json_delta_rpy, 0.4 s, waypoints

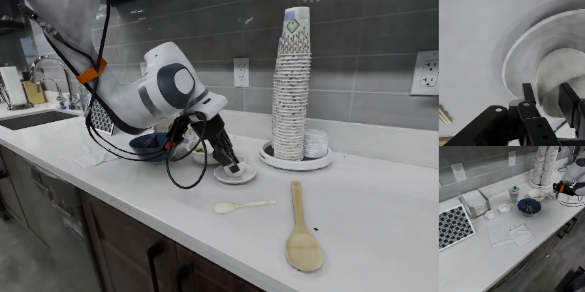R 630 -205 53, 36 -30 -88, 83 54 16, 28. Camera 114 -554 339, 74 57 -35, 59 -80 -5

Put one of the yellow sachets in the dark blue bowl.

{"arm": {"position": {"x": -6.2, "y": 12.7, "z": 30.2}, "rotation": {"roll": 1.5, "pitch": 1.6, "yaw": -2.7}}}
